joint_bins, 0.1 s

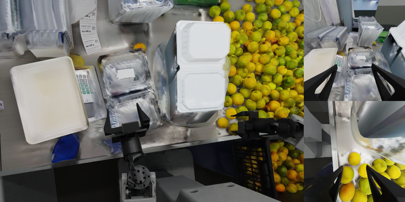R joints -10 -79 50 129 -12 -29 35, 325 -225 73, 13 42 -90, 99 -3 13, 62. L joints -36 4 0 -143 6 33 -11, 399 247 227, 95 11 -29, 12 -99 0, 90. Torso joints -310. Base. Camera 328 297 901, 13 -21 -97, -9 -98 20

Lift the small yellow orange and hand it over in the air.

128 132 130 123 133 128 128 179 128 128 128 128 128 128 128 253 128 128 128 128
